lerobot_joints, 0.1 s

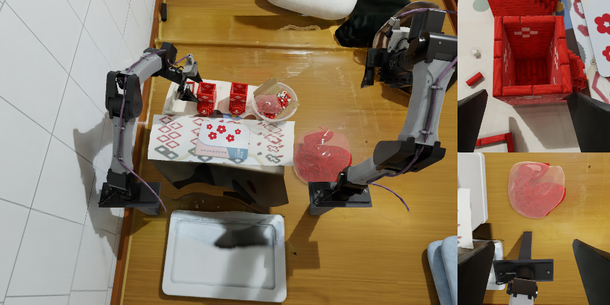R joints -12 85 110 -88 -6 -9, 271 -445 304, 47 1 -89, -1 -100 -2, 87. L joints -15 138 112 -59 64 84, 424 148 58, -19 -88 -44, -98 20 1, 87. Camera -240 6 991, 38 2 -92, 0 -100 -2
{"right_j1.pos": -12.0, "right_j2.pos": 85.2, "right_j3.pos": 110.4, "right_j4.pos": -88.0, "right_j5.pos": -5.8, "right_j6.pos": -9.4, "right_grip.pos": 100, "left_j1.pos": -14.8, "left_j2.pos": 138.0, "left_j3.pos": 111.7, "left_j4.pos": -58.7, "left_j5.pos": 63.6, "left_j6.pos": 83.5, "left_grip.pos": 100}

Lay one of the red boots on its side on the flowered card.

{"right_j1.pos": -12.0, "right_j2.pos": 85.2, "right_j3.pos": 110.4, "right_j4.pos": -88.0, "right_j5.pos": -5.8, "right_j6.pos": -9.4, "right_grip.pos": 100, "left_j1.pos": -15.0, "left_j2.pos": 135.7, "left_j3.pos": 110.2, "left_j4.pos": -58.2, "left_j5.pos": 62.8, "left_j6.pos": 82.1, "left_grip.pos": 100}
